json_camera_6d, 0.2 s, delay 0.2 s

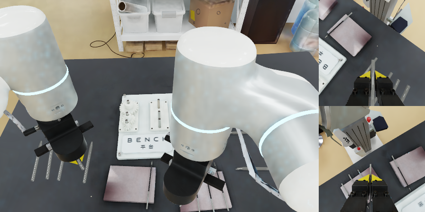R 64 196 515, -3 76 65, -86 -35 37, 2. L -217 135 584, 5 71 70, -79 46 -41, 8. Camera 592, -1 -66 -75
{"right": {"position": [0.064, 0.196, 0.515], "rotation": [-0.504, 0.554, -0.663, -0.863, -0.347, 0.367], "gripper": 0.002}, "left": {"position": [-0.217, 0.135, 0.584], "rotation": [0.613, 0.534, -0.583, -0.789, 0.459, -0.409], "gripper": 0.008}}

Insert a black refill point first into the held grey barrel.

{"right": {"position": [0.061, 0.141, 0.509], "rotation": [-0.931, -0.026, -0.363, -0.240, -0.706, 0.667], "gripper": 0.000}, "left": {"position": [-0.176, 0.125, 0.569], "rotation": [0.977, -0.069, -0.200, -0.089, 0.724, -0.684], "gripper": 0.000}}
